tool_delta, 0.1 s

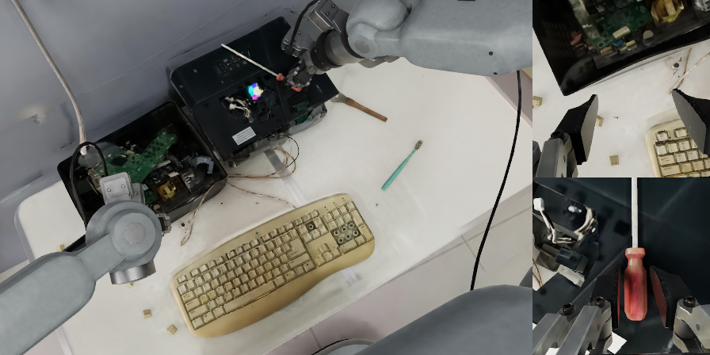R 44 868 575, -41 88 24, 51 1 86, 28. L -237 885 247, -17 95 26, 95 10 28, 59. Camera 1052, 0 93 37, 100 0 0

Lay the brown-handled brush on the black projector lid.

R501502499500500500504 L500500500500500500501
